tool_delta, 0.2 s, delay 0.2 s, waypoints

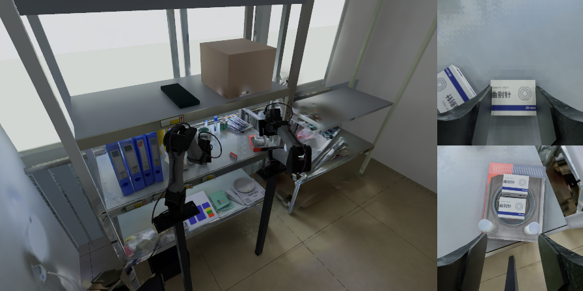R 294 763 1207, -16 54 83, 98 1 18, 62. L -95 868 1087, -5 49 87, 100 1 5, 48. Camera 901, 0 58 82, 100 0 0

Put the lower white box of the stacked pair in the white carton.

R500499500500501500501 L499500501500499500482
